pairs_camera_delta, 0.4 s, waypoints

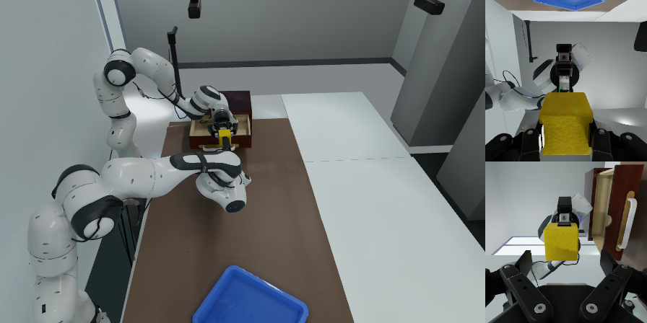R -74 -66 1299, -14 -64 76, -1 76 65, 88. L -77 -103 1338, 14 63 -76, 99 -9 10, 44. Camera 1111, 0 -76 -65

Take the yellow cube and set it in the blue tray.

R: position x=-1 y=+0 z=-2 rotation rx=-0.2 ry=+0.3 rz=-0.3 | L: position x=-3 y=-1 z=-1 rotation rx=+0.1 ry=-0.4 rz=-0.1 grip=-40
